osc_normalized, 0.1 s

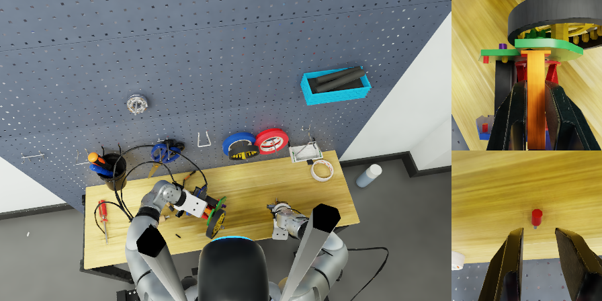R 309 -188 34, 48 -4 -88, 9 100 1, 26. L 287 69 115, -11 -62 -78, -85 47 -26, 13. Camera 6 17 1128, 43 -3 -90, -4 -100 1

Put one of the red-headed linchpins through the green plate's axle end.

[0.009, -0.004, -0.007, 0.000, -0.005, -0.003, 0.36, 0.000, 0.000, 0.000, 0.000, 0.000, 0.000, 1.00]
